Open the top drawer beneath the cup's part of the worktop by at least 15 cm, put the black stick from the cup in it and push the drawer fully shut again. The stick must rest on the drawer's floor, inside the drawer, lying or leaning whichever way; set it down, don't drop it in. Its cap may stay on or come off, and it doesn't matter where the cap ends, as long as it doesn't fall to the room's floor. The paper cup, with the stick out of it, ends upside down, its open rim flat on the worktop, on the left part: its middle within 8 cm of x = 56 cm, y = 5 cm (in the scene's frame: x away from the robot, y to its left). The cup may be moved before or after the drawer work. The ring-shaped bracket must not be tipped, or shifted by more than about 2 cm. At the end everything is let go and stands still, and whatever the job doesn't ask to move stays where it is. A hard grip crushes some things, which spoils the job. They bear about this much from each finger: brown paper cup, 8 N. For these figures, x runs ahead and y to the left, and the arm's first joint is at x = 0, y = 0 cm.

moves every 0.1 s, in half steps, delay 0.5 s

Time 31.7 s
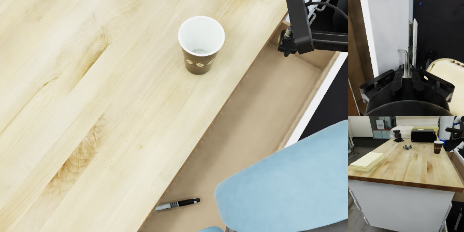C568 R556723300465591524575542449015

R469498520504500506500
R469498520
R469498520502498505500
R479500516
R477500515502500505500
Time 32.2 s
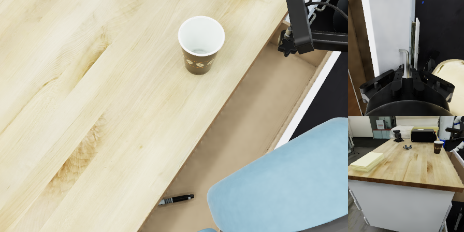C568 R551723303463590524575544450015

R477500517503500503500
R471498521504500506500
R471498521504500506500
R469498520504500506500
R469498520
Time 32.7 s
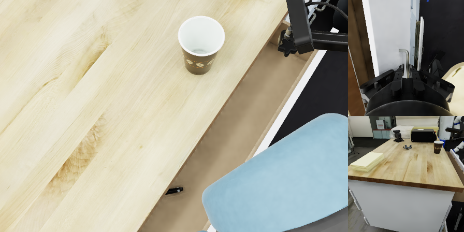C568 R546722306461588526573547451015

R477500515503500503500
R477500515
R477500517502500505500
R469498520502498505500
R469498520504498506500
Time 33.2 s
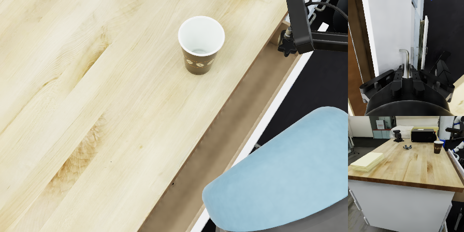C568 R540722310458586529571551452015

R469498520504500506500
R471498521504500506500
R479498516
R480500514503500503500
R480500514
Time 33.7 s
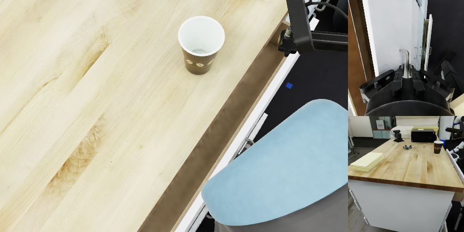C568 R534722314455584530570554453015

R477500517502500505500
R480498514
R482498513
R482498513501500503500
R482498513
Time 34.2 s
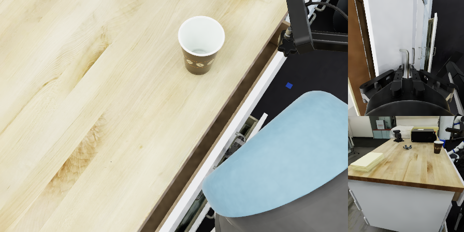C568 R530722317452582533568558454015

R485498512503500503500
R488498510
R488500510
R488500508501498503500
R490498509
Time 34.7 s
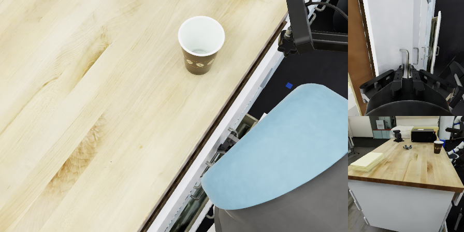C568 R526722320450580533566560455015

R493498508
R493498508
R493498508
R493498508
R493498506
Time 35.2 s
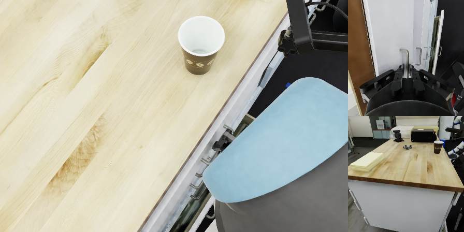C568 R524722321449579534566561456015

R493498506
R493498506
R493498508
R493498506
R493498506
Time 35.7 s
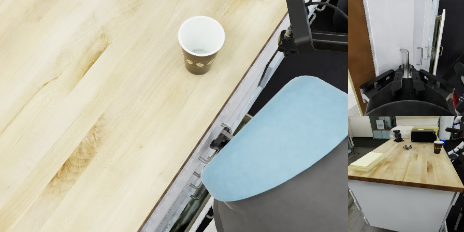C568 R522722322449579534566561456015

R493498506
R493498506
R493498506
R493498506
R493498506
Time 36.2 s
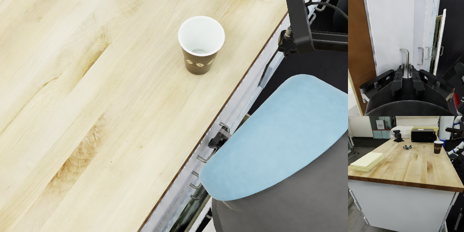C568 R521722322449579534566561456015

R495498507
R496498505
R498498506
R499498504
R499498504
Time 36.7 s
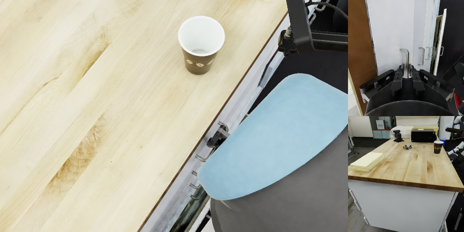C568 R521722323449579534566561456015

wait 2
R502502501
R505506498
R516488491
R525468484
R532432478505500504500
R531412473509498505500
R515392478519494513500
R498388482523492517500
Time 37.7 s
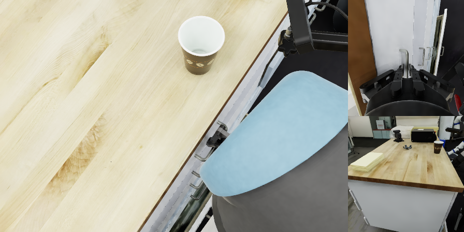C568 R521722323449579534566561456015

R481386493528490521500
R477388498528490521500
R465392508528488521540
R457398514530490522540
R446402520530490522540
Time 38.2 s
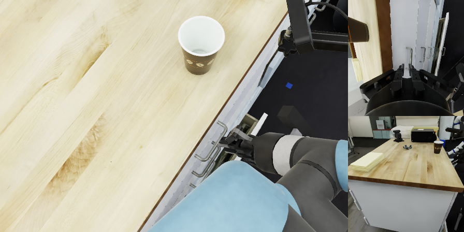C568 R525702318441571539561570464015

R440406523530490522540
R438406524530488522540
R436406523530488522530
R460440515519492513518
R483474506507496505506
